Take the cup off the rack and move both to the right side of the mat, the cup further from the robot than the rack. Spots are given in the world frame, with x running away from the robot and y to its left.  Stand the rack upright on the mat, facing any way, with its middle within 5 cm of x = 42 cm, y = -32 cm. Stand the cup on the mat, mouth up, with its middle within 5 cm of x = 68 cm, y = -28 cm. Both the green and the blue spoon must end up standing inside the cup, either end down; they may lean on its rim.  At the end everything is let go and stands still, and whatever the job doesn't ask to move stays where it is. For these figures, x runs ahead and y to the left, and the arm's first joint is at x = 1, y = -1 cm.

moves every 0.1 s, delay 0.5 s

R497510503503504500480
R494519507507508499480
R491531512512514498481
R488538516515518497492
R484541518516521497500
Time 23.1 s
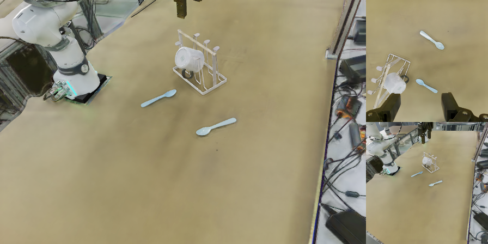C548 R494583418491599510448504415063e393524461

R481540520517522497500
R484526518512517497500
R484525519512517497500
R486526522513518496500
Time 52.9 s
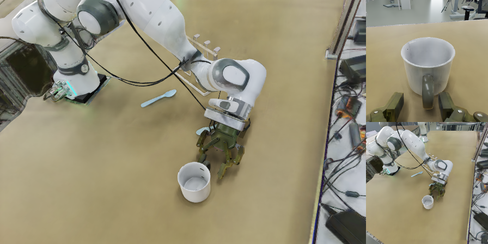C548 R497681352453554430417500556054e436580441

R485457566516488502483
R480462562517488503494
R476468557518488503500
R476479544515491503500
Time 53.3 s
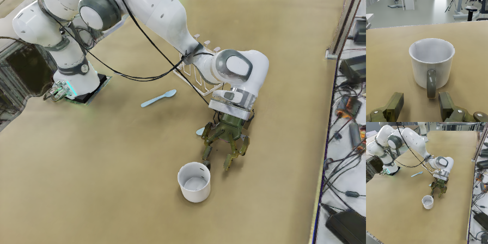C548 R504675360457554428415501552054e435574444

R477482543515491502500
R479483545516490502500
R480481550517489502500
R481482542515491502500
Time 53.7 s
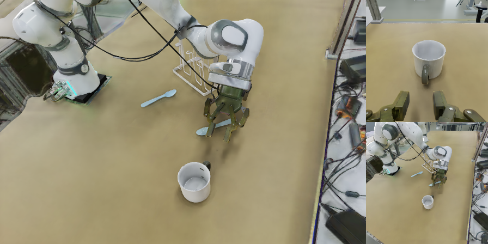C548 R505663376465561429409496541037e430559449

R480479544514491502500
R480478546515490502500
R480478550516489502500
R481481542514491502500
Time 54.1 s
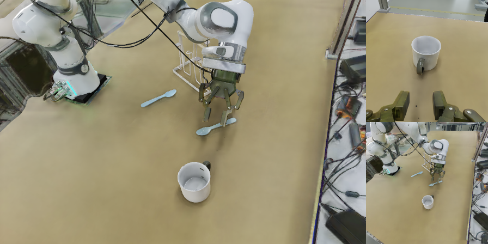C548 R504658386472568433405491531037e423548451

R480479543513490501500
R480479545514489501500
R480478550515488502500
R480481541512491502500
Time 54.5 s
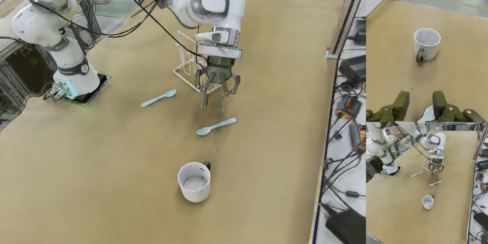C548 R504652397477575438403488520037e417540454

R480480542512491501500
R481481544513490501500
R481480549515488501500
R481482539512490501500
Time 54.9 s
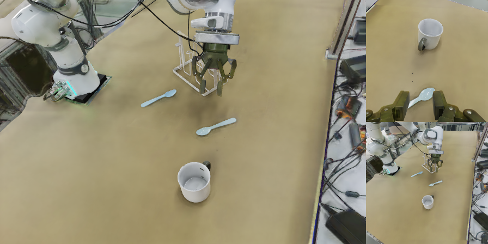C548 R503647408483581444401486509037e410534457

R480481540512490501500
R480482543512489501500
R481481549513488501500
R482484540511490501500
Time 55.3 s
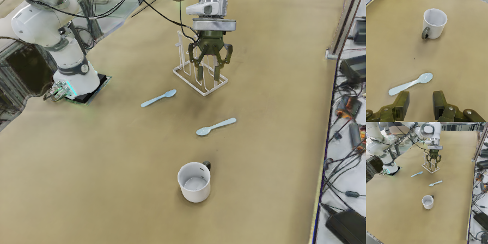C548 R503642420488587452401485498037e403529461

R482484541511490501500
R482485543512489501500
R482485548513488501500
R483487539510490500500
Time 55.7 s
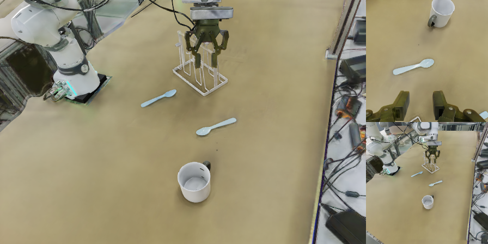C548 R502637431492591460402486486037e397525465

R482488540510490500500
R482489544511489500500
R482490550513487500500
R484491540510490500500
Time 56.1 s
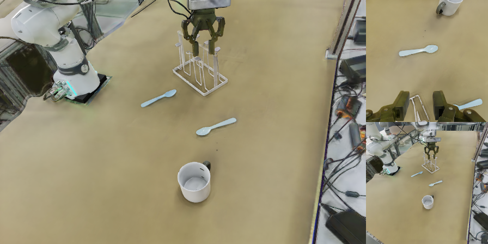C548 R501633443495595469404487475037e393523468

R484495542510490500500
R484499542511490500500
R484502543511489500500
R485502539510490499500
